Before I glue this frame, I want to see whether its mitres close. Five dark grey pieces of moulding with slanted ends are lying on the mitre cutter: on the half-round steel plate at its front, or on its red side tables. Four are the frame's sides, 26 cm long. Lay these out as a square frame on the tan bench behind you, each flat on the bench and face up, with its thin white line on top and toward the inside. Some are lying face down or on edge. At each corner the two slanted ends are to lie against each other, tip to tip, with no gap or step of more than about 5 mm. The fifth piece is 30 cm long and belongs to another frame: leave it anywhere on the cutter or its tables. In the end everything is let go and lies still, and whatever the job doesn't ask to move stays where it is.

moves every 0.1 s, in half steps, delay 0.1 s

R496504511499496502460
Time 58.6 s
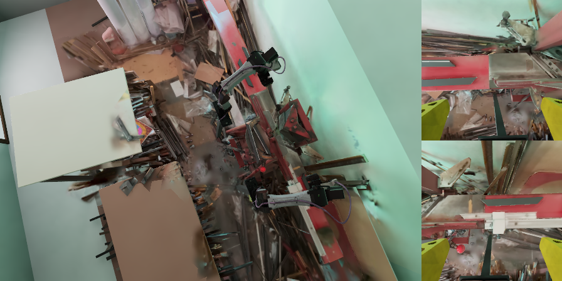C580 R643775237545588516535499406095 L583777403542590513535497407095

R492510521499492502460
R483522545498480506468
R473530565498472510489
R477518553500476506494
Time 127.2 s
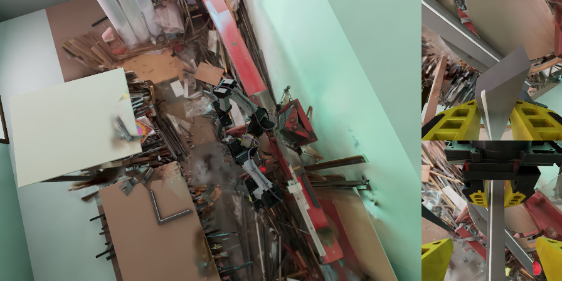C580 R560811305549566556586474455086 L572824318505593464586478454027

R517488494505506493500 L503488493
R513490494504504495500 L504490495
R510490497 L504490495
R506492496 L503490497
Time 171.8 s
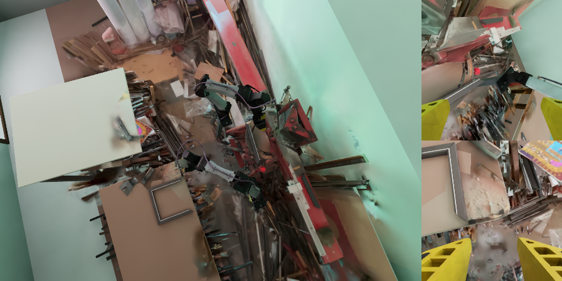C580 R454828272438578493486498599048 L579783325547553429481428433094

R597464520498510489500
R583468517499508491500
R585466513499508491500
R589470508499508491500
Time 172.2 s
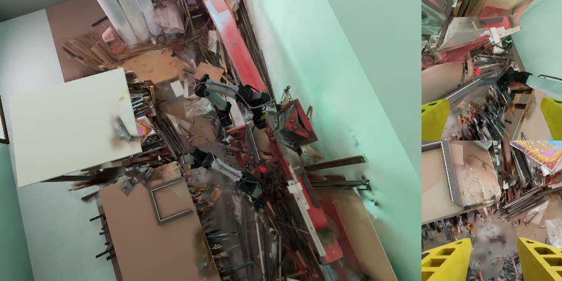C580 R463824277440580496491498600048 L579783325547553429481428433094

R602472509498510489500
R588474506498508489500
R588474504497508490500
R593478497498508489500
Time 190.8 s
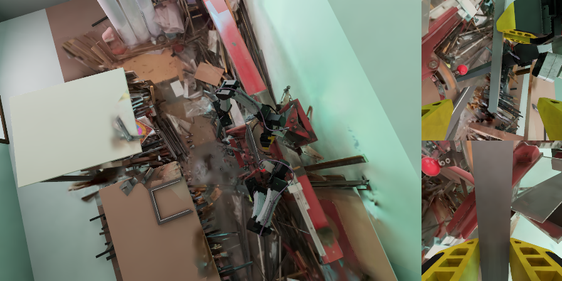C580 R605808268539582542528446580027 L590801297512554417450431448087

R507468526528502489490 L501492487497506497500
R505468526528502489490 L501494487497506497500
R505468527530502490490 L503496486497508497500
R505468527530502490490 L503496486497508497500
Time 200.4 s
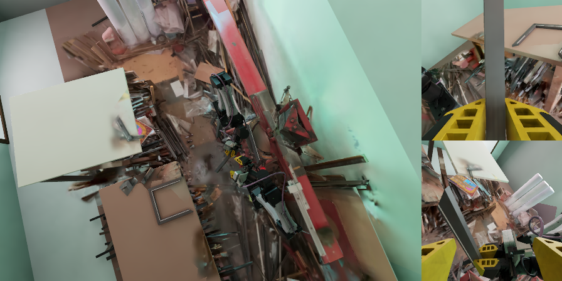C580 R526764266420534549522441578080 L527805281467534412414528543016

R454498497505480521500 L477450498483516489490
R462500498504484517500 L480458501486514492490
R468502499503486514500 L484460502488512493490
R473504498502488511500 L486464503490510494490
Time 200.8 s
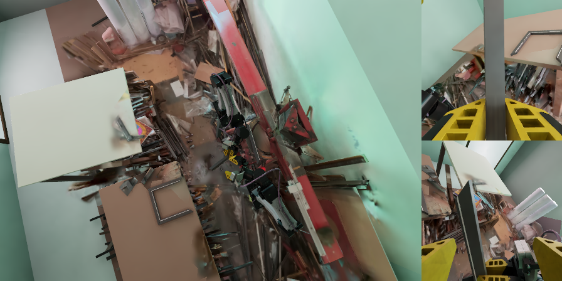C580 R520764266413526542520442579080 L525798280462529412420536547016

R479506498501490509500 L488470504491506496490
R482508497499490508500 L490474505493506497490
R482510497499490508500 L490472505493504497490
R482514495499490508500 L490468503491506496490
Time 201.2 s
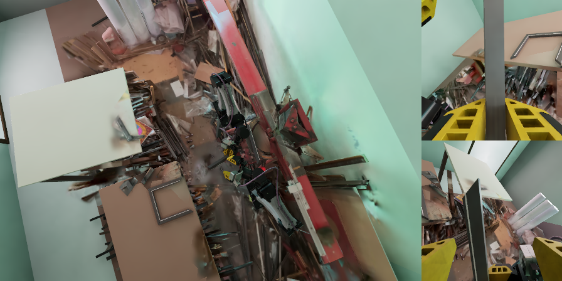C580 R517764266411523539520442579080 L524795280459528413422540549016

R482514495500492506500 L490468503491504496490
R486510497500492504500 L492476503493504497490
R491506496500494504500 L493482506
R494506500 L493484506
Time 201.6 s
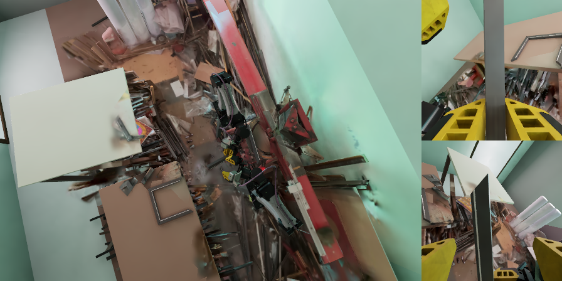C580 R516765266409521537519443580080 L523793279458526413424542549016

R494508498 L496486505
R496510499 L496486505
R496508499 L496486505
R498504499 L496486505
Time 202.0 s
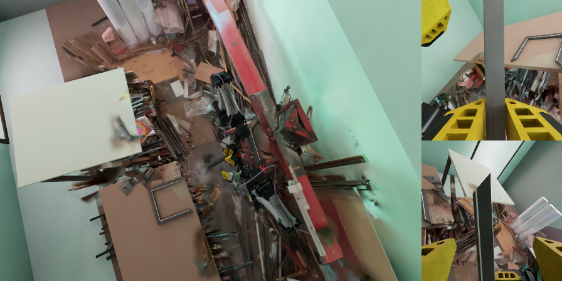C580 R515766266409521536518443580080 L523792279458526413424543549016

L497490503
L497496501
hold
hold
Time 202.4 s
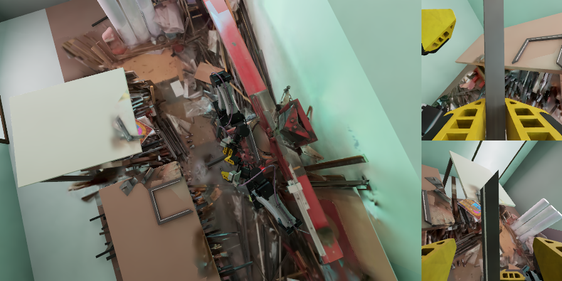C580 R515766265408520534518443580080 L523791280458524413425545549016

hold
R484504502
R468510505
R456516513
R457522522
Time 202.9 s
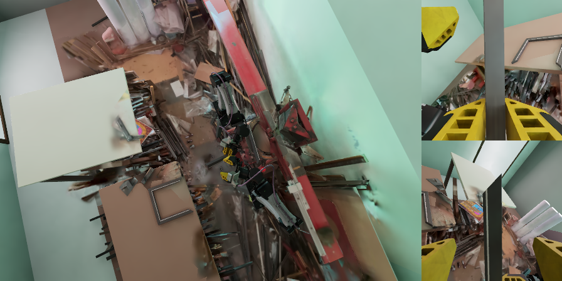C580 R511767264407520531515443581080 L523791280457524413425544549016

R464518527501506498500
R474508522502506501500
R480500520504506501500
R483500517504504501500
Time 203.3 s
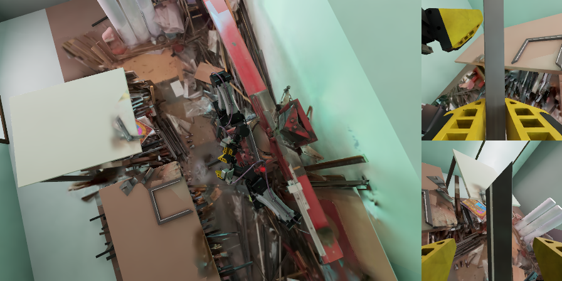C580 R506771268408523532515445582080 L523791280457524413425544549016

R484500515
R484504515
R484506513
R485508511
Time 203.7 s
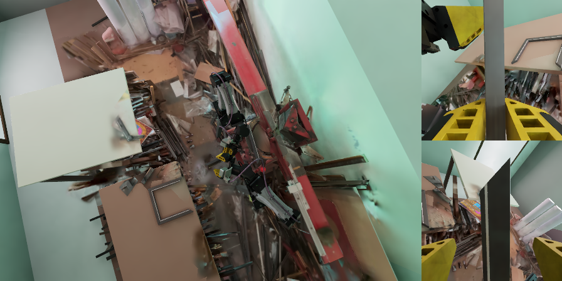C580 R504771270408522533516444581080 L523791280457524413425544549016

R488506508
R492504505
R496500505
R496500505
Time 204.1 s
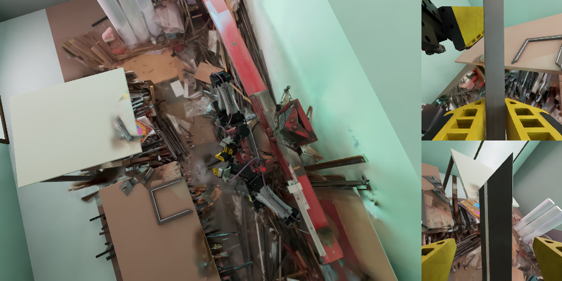C580 R503772270408521533516444581080 L523791280457524413425544549016

R496500505
R497502503
hold
hold
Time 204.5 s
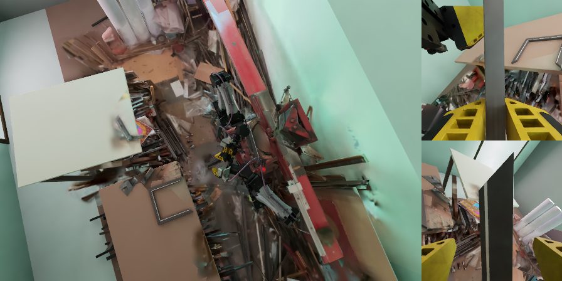C580 R502773271408522533516444581080 L523791280457524413425544549016

hold
hold
R500498500500500500460
R498498499500500500460
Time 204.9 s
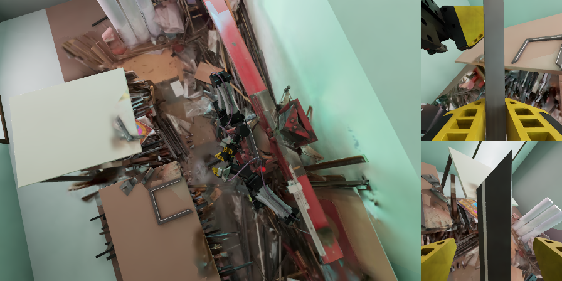C580 R502773271409522534517443581062 L523791280457524413425544549016

R498498499500500500460
R500498500500500500460
R500498500500500500469
R500498500500500500474
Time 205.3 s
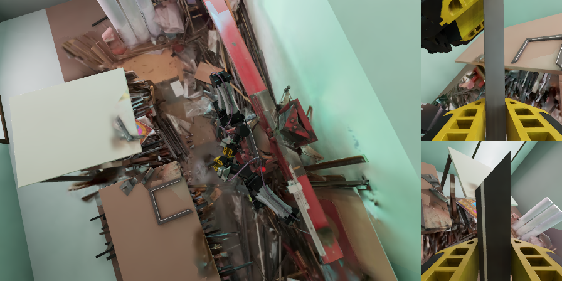C580 R502773271409522535517443581028 L523791280458524413425544549016

R500498500500500500474
R500498500500500500474
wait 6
L502500501500500500540
L502500501500500500540
L500500500500500500540
R501496498 L500500500500500500527
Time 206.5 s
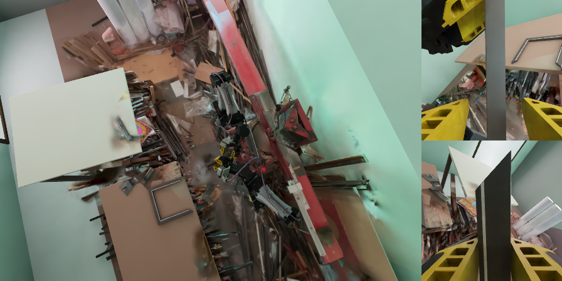C580 R502773271409522535517444581027 L523791280458524413425544549059

R500498494 L502496505500500500521
R499500491 L505492510500500500509
R496508481 L506482524
R494516476499502502490 L509472538
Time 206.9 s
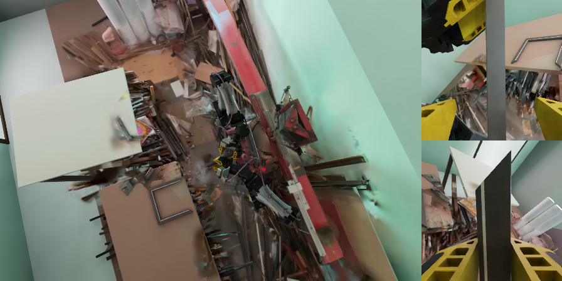C580 R501773270409522534516444581027 L523791280457525413424543549080

R490528475492504499490 L521464551500496500515
R484538481484506498490 L529462558502492501515
R474542494472510494490 L542474559506484502508
R469550503462514492490 L549488557510480506500
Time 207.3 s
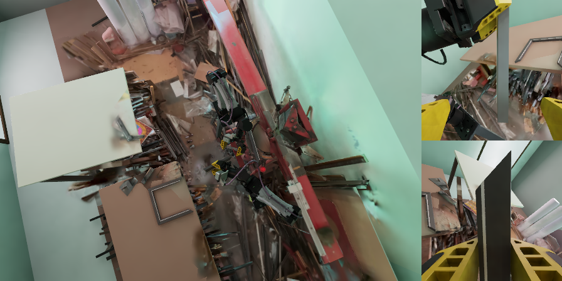C580 R498775264408524531515448584027 L529784288464523410421544543094

R462554509453516488490 L552502550512478509500
R460544510451518488490 L550508543512478509500
R459532508450520490490 L535508533510484508500
R457534505450522490490 L520504525507488505500
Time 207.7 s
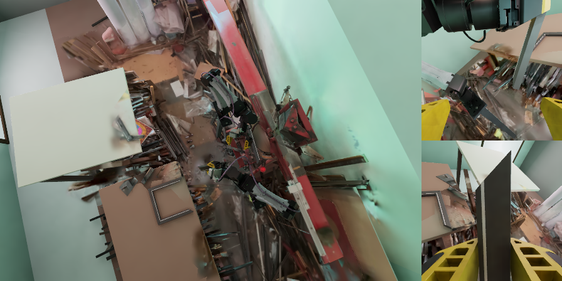C580 R490784265412539529517469593027 L539785295477527407414538533094

R459546501450524485490 L507498515504496501500
R458554499449526483490 L500494511
R459558495451528481490 L497494507
R460560493451530481490 L496494505
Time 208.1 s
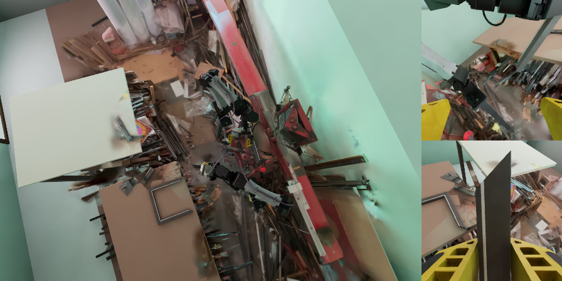C580 R483790264418551526523488597027 L540786296479528406412537531094

R461564489455532478490 L496494505
R461566489455534477490 L496492505
R463570486458536475490 L497492503
R466574483461538474490 L499494504
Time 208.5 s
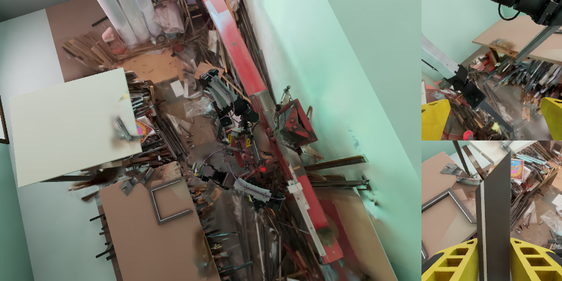C580 R474800261429566522537509593027 L540785296478528407413537532094

R470580478463540473490
R471582474466540472490
R486560486476532478490
R489560485481534478490
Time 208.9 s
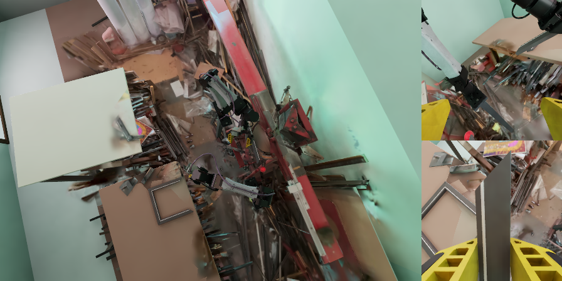C580 R467810256439577519551518584027 L540785297478528407413537532094

R489564483481536476490
R489556483486530480490
R492570476488532476490
R497578475488536474490
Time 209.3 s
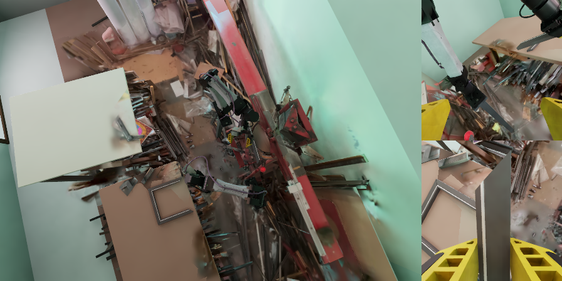C580 R463820251451585519565521573027 L540785297478528407413537532094

R494566481492532476490
R497574475493534474490
R505578476495538473490
R506570479497536475490
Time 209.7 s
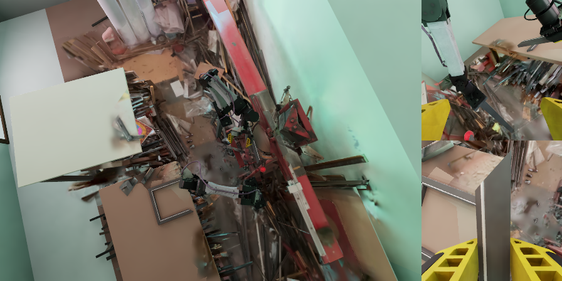C580 R460828247461590520575518564027 L540785297478528407413537532094

R510578474500536472490
R515582472503538471490
R516576476506536474490
R516582474508532473490
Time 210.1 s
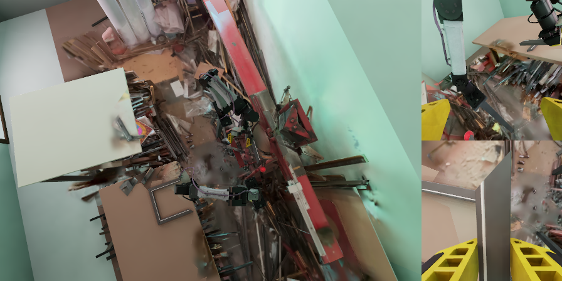C580 R457838240473593523585513551027 L540785297478528407413537532094

R515584478510532474490
R513570488510526478490
R512570492511520483490
R514564497510514485490
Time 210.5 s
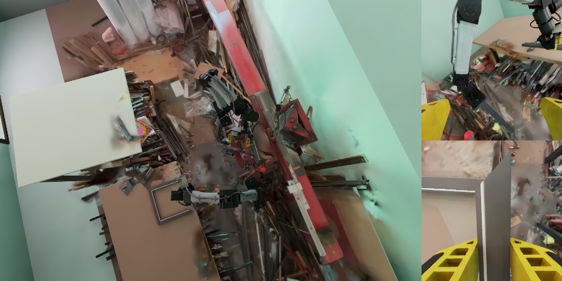C580 R455851234483595527592505539027 L540785297478528407413537532094

R506556500509512486490
R504554501509508486490
R507548505509504488490
R512542507509502488490
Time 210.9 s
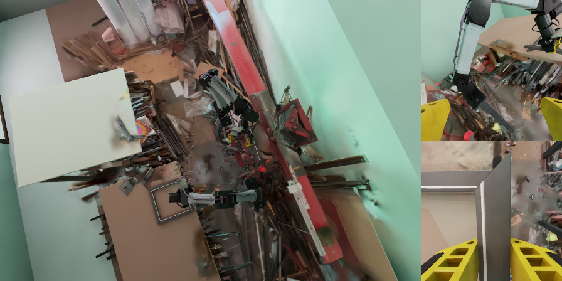C580 R452857232485595528594504535027 L540785297478528407413537532094

R514538508509502488490
R512530507509500488490
R512530507508500490490
R514530508508500490490
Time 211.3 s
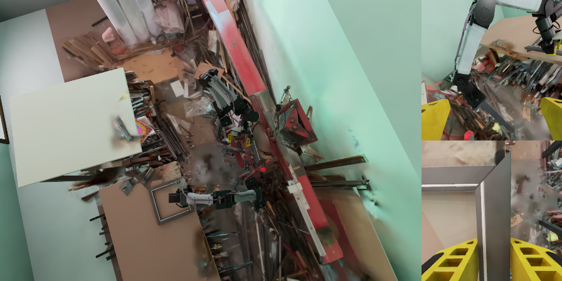C580 R451860232486595529594503534027 L540785297478528407413537532094

R516534508508500490490
R518534509509500488490
R518532509509500488490
R518528509509500488490
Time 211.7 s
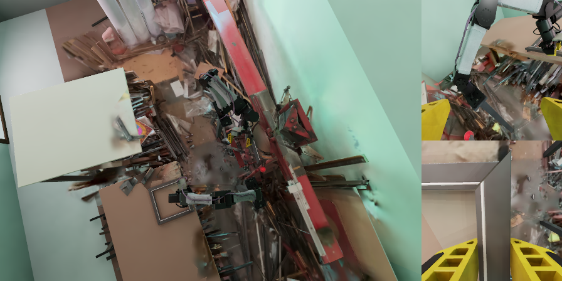C580 R451862231486595529594503534027 L540785297478528407413537532094

R518524509508500490490
R519520512508500490490
R521520512508500490490
R522520510507500488490
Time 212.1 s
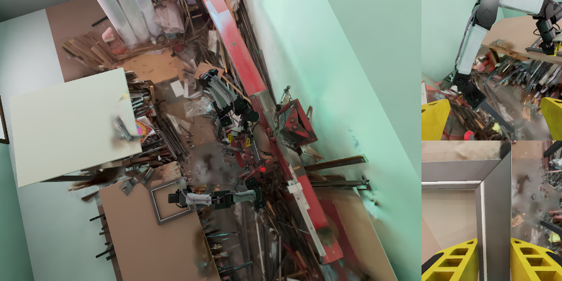C580 R450863231486595529594504534027 L540785297478528407413537532094

R524520511507500488490
R524520509507500488490
R519512507505500491490
R513506505502500494490
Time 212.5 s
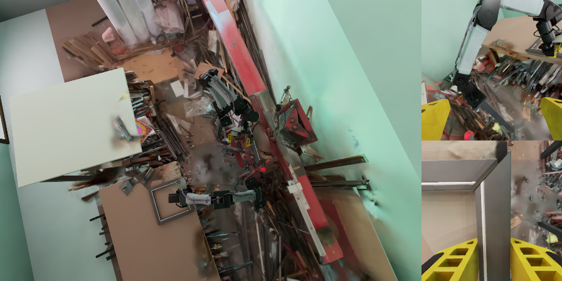C580 R452865232489594531594500534027 L540785297478528407413537532094

R510504502
R508504501
R506504500
R506502500
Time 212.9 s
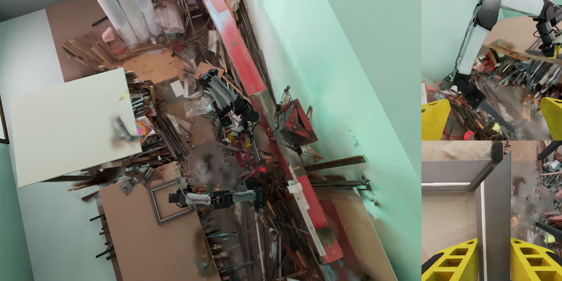C580 R452865232490594532594499534027 L540785297478528407413537532094

hold
hold
hold
R498496499
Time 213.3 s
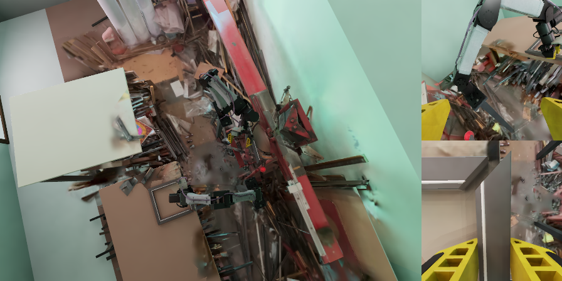C580 R453866232491594532594498534027 L540785297478528407413537532094

R498496499
R498498499
R498496499
R496496500
R496496499
R496496499
R496496499
R496496500
R498498499
R496498499
R494498500
R492500499
R488502498
R486504497
R486510497500500500490
R491516496
R495520496
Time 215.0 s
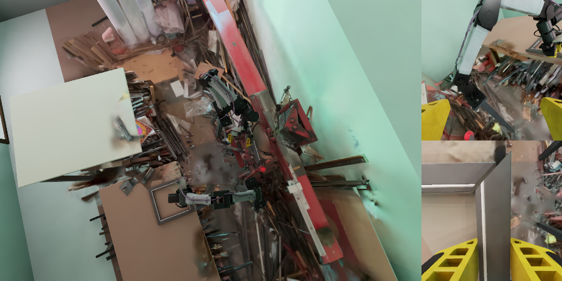C580 R450864232488594532594500534027 L540785297478528407413537532094

R499520497
R501516498
R501514498
R499512497
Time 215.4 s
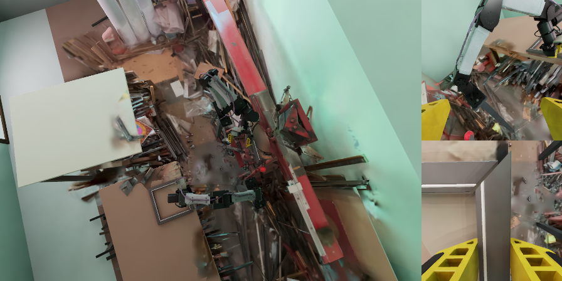C580 R451865232489594532594499534027 L540785297478528407413537532094

R499514497
R499512497
R501508498
R501504498
hold
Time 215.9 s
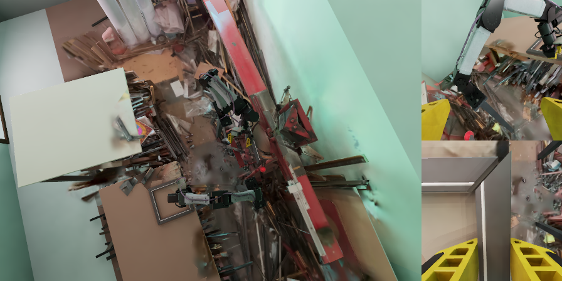C580 R451867232491594532594498534027 L540785297478528407413537532094

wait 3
R497500497
R494502498
R494504498
R496506499
R498508499
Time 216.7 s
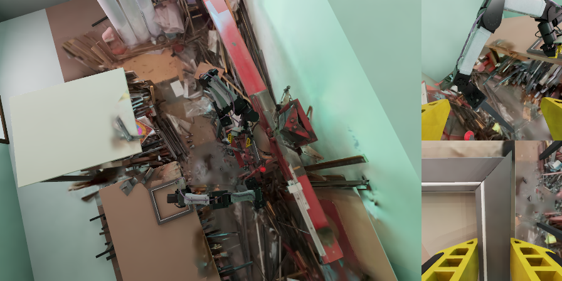C580 R449867232490594532594499534027 L540785297478528407413537532094

R498508499
R498506499
R500506500
R501506498
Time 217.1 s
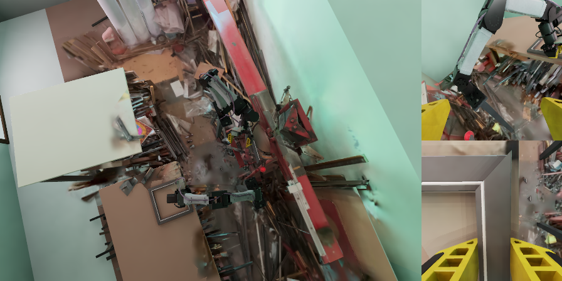C580 R449868232490594532594499534027 L540785297478528407413537532094

R503506499
R503506499
R503504499
R503504499
R503504499
R503504499
R502504501
R502504501
R502504501
R502504501
R502504501
R502504501
R502504501
R502504501
R502504501
R502504501
R502504501
R502504501
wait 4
R502502501501500498540
R502502501501500498540
